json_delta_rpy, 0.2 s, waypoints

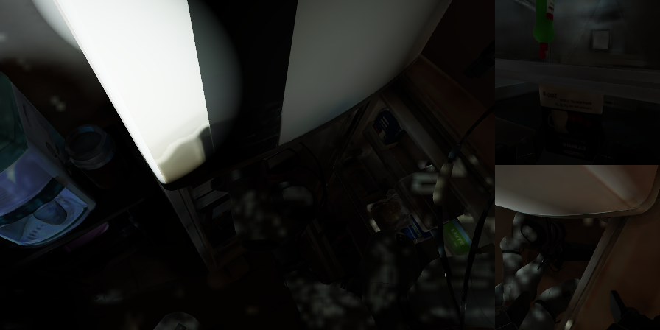R 276 -456 499, -14 64 -75, 42 -65 -63, 89. L 494 -59 337, 99 -14 0, 14 99 -6, 59. Camera 16 62 906, 46 -16 -87, -33 -95 0

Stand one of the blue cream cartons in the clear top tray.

{"right": {"rotation": {"roll": -0.1, "pitch": 0.0, "yaw": 0.0}}, "left": {"position": {"x": -0.1, "y": -0.1, "z": -2.2}, "rotation": {"roll": 0.1, "pitch": 0.9, "yaw": 0.5}, "grip": 0.87}}
